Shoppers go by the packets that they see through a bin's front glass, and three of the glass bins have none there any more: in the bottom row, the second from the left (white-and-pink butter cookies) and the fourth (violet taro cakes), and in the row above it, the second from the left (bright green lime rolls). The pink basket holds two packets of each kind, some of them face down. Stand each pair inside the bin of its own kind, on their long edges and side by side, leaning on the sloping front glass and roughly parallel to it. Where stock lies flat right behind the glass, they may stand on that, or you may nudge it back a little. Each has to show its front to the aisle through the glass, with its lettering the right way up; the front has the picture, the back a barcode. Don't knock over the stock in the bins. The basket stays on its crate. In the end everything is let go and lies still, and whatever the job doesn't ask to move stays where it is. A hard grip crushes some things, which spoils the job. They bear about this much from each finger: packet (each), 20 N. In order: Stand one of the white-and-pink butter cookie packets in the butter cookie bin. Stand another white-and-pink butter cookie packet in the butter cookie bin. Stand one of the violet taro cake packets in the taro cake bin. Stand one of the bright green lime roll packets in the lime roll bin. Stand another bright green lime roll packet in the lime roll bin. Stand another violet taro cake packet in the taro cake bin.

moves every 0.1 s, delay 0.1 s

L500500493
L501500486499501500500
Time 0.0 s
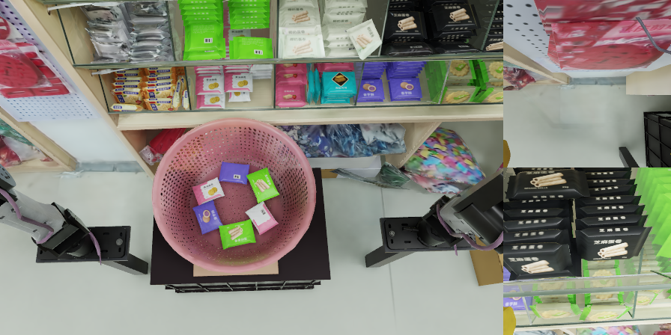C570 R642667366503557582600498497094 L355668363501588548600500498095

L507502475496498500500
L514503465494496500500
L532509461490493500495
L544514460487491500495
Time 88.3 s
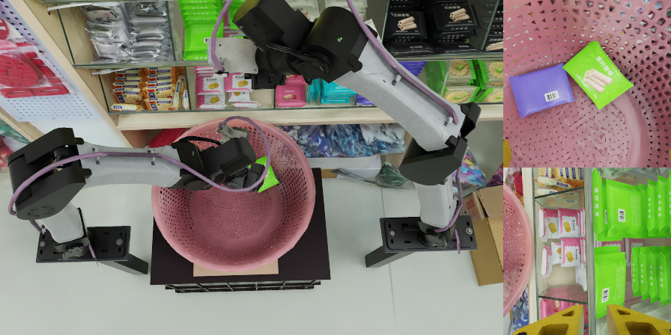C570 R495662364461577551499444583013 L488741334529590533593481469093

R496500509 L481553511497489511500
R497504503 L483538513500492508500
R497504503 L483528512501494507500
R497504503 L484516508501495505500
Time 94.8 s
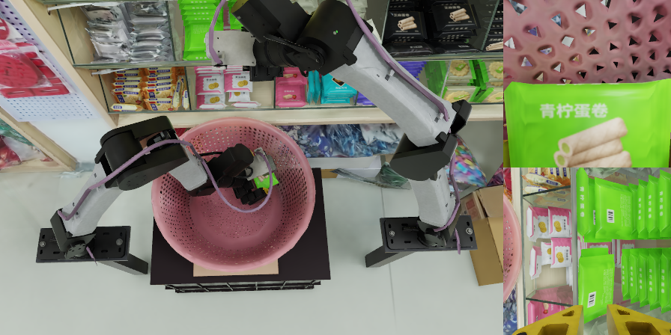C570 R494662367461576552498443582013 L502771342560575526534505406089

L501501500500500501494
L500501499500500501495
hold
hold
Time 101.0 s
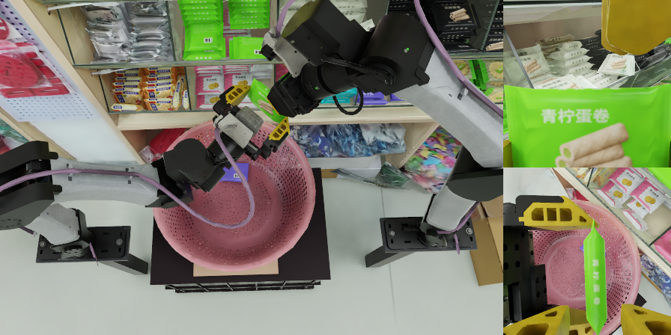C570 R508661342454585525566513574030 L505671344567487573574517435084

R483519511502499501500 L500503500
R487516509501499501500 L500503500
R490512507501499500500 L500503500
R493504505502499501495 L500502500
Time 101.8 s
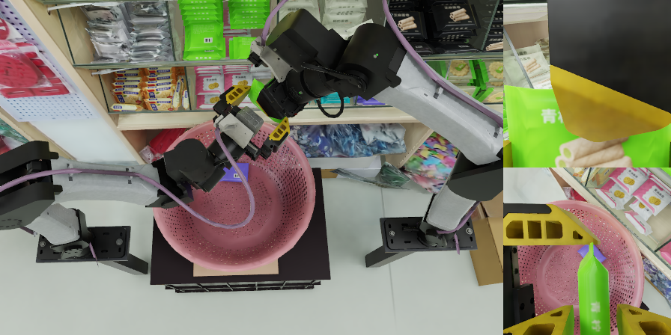C570 R505668344455585525566513574022 L505672345567487573574517435084

R497500502501499500494
R497500502501499500494
R497500502501500500494
R497500502
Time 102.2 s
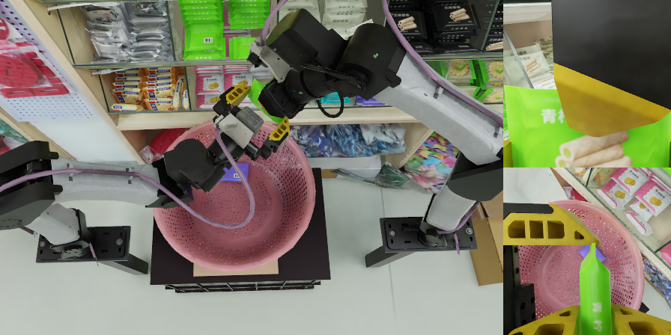C570 R505668344454585525565513575016 L505672345567487573574517435084

R497500502
R497500502
R498499501501500501507
R498499501
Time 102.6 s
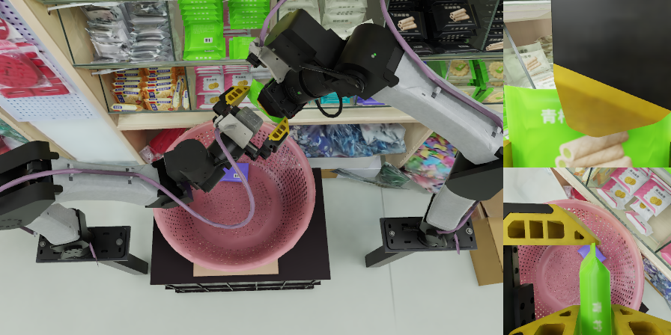C570 R505668344455586525565512575016 L505672345567488573574517435084

R498499501
R498499502
R499499502
R499499502
R498499501
R498499501
R498499501
R499499502
R499499502
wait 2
L501499499
L502499498500501500514
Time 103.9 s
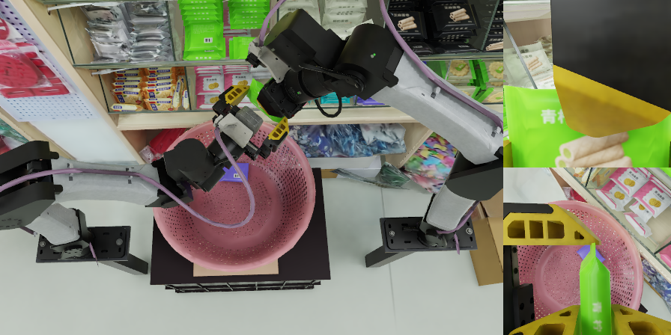C570 R504668345455585525565512575016 L505672345567488573574517435084

L502499498500501500511
L502499498500501500507
R502499497
R502499497
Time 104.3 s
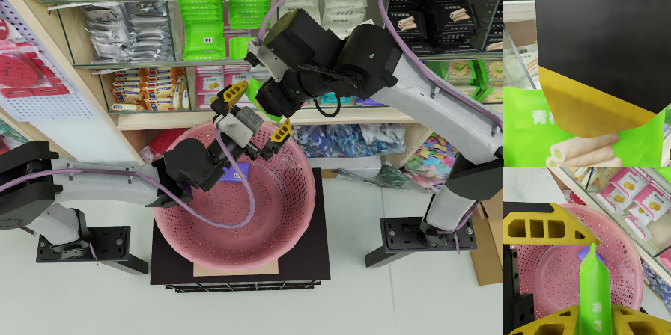C570 R504668345454585526565512575016 L505672345567488573574517435094

R502499498
R505495497499499498500 L496500495
R508492497500497496500 L491502492499499500500
R506484502507491493500 L485516485494500502500
R502478509515485491500 L478531481489500506500
R495481518526477487500 L478556483479499511500
R491489522533471482500 L480574489471498516500
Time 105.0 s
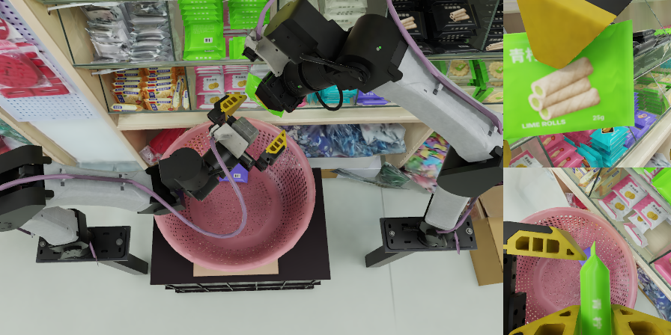C570 R502659348451581531557503582016 L503679337572497569569516429094

R491503522536467474500 L477584503463492518500
R487509522537465469500 L473590508459488520500
R486511522534467470500 L468590508455483520500
R488510522531469471500 L466585508454479520500
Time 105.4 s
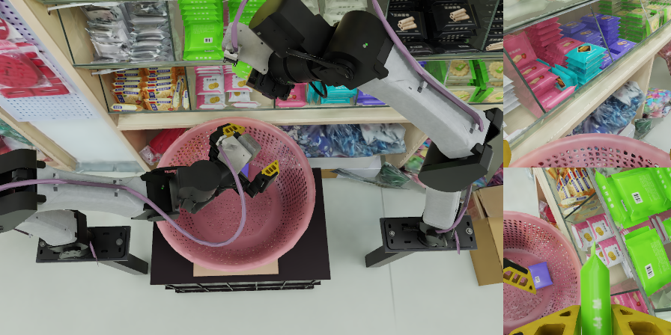C570 R496659355455578544527464590016 L499705334568536564568503426094

R493510526523477477500 L463581505454474519500
R496509528516483482500 L458581501454470521500
R501508527509491488500 L456574499457467520500
R506508526505496491500 L458565499461465519500
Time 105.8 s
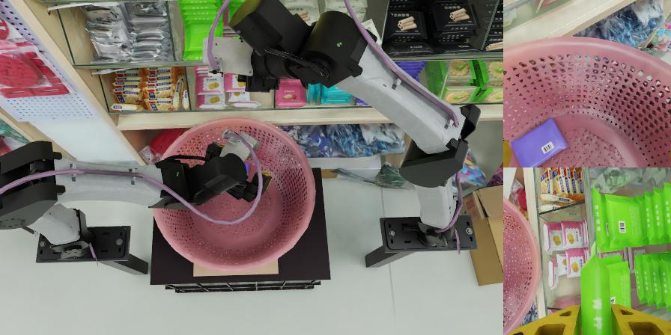C570 R492660361457575551505446584016 L494726333548571552580488441094

R507508515502498492500 L466557504470468515500
R505507506501498494500 L474553509478471512500
R505508499499498494500 L479550514487478509500
R506511497499498493500 L483546518494484507500
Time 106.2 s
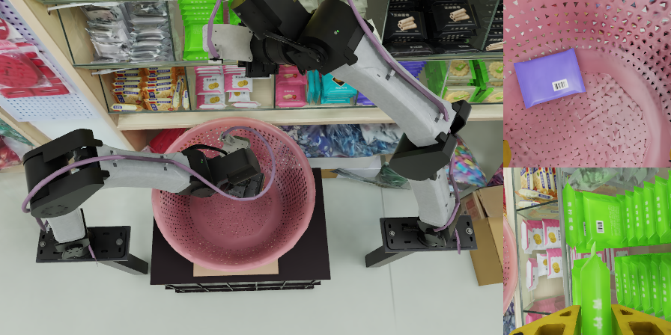C570 R492660368457573554504442582016 L486747332523592532595487470094

R506510497498498493500 L485535518499489505500
R506510497498499493500 L488525518502492503500
R507510497498499494500 L490512516504494502500
R506510497498500495500 L490506514504495502500
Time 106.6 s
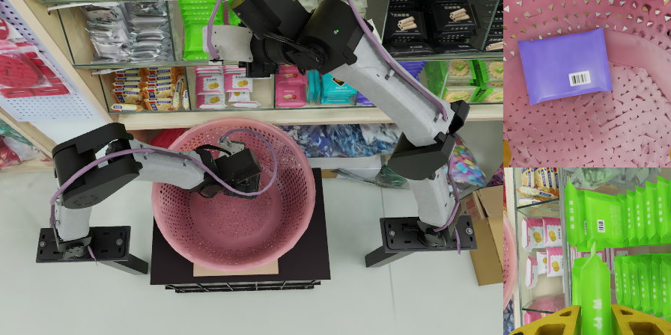C570 R492660368459574553501442582016 L484757334518594528596488476094

R505508498499500496500 L489503512504495503500
R504500498 L487503512504495504500
R503497499 L486504512504495504500
R502497499 L486503512504495504500
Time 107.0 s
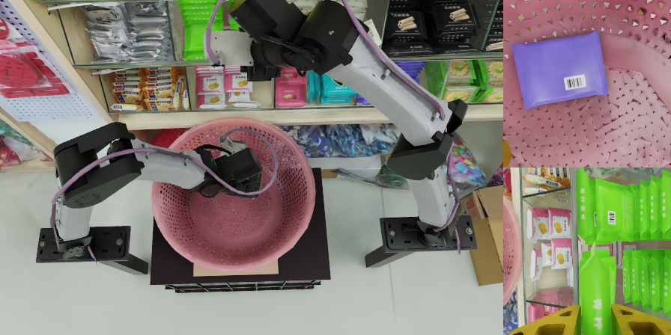C570 R493663367462577552499444583016 L485757334519594528596488476094

R501496499 L487503511504495504500
R501495499 L489503508504496504500
R500494499 L492502504503498503500
R500494499 L495502502
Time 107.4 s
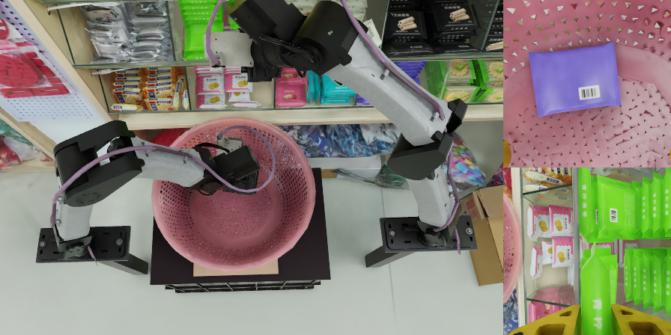C570 R494664367462577552499444583016 L482757337516593532597491480094

R500494499 L497501500
R500494499
R500494499
R500494499
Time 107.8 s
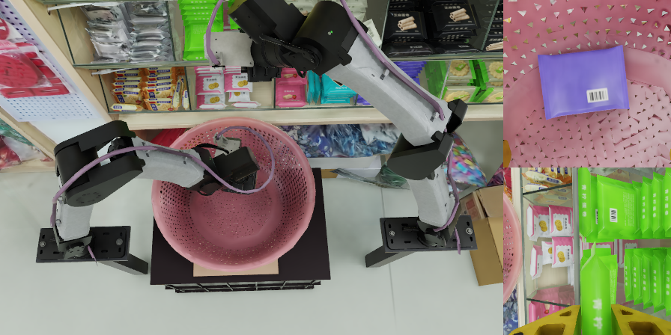C570 R494664367462577552499444583016 L482758337515593533598492480094

R500495499
R500496499
hold
hold
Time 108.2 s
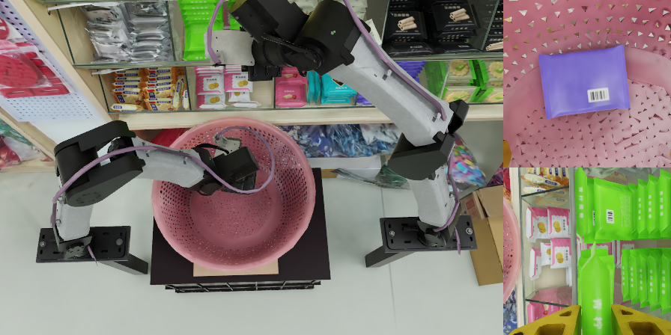C570 R494663367461576552499443582016 L481758337514593533598492480094

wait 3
R498501502500500501500 L501503501499498500500
R496501505501500503500 L501507503499496500500
R495506508501500503500 L503516506498494502500
R494511511501500504500 L506522511498492503500
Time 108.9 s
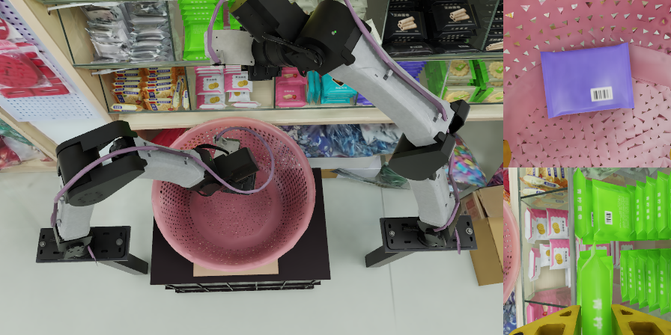C570 R494663367461575553500443582016 L480761337512594532598494482094

R495519515501500503500 L510524515498493502500
R496525517 L510523517499494501500
R498527518500500502500 L509518515499495501500
R499525517500500502500 L509515512500496500500
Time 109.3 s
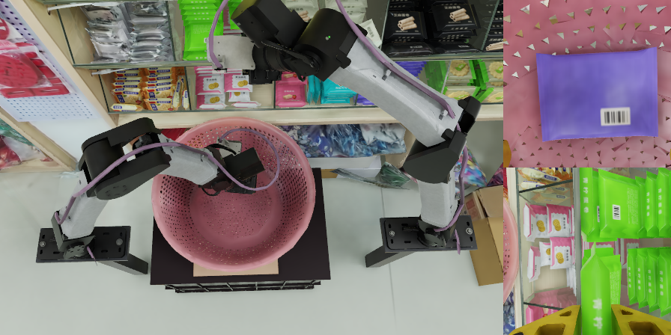C570 R494670370462576553500443582016 L481770340505595530599499488094

R498517512 L510510510
R498513508499499501500 L509506508501498498500
R498507505 L508503508
R498506504 L508502508501499498500
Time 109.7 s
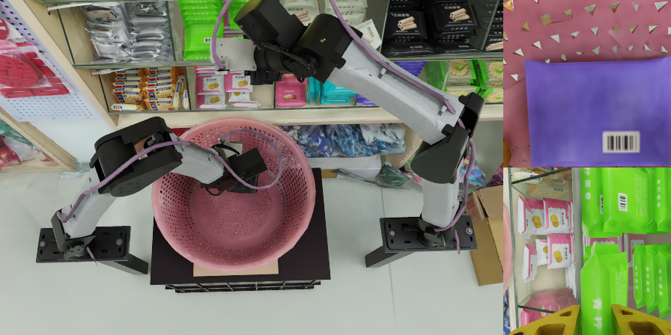C570 R495674372462576553500442582016 L481773340503596529599500489094

R498506504 L506501507
R498506504 L506501507
R498505504499500501515 L505501506500499499495
R498506504499500501515 L505501506500499499495
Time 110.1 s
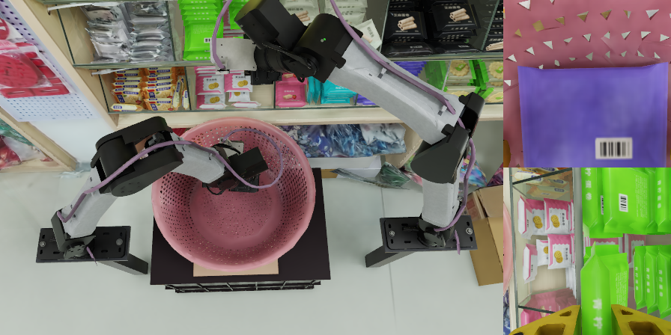C570 R495674373462576553500443582020 L482773341504595530599499489092

R498506503499500501510 L504501506500499499494
R499507501 L502501504500499499494
R499506500 L501501502500500500494
R500504500 L502501500500500500494
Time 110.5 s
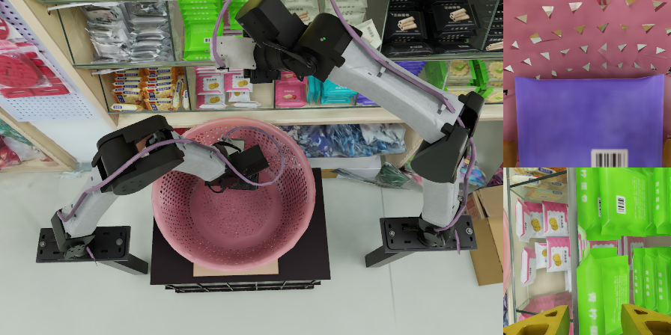C570 R494675373461575553500443582030 L483773342504595530600499490085

L501501499500500500494
L500501499500500500494
L500501498500500500494
L500501498499500500495
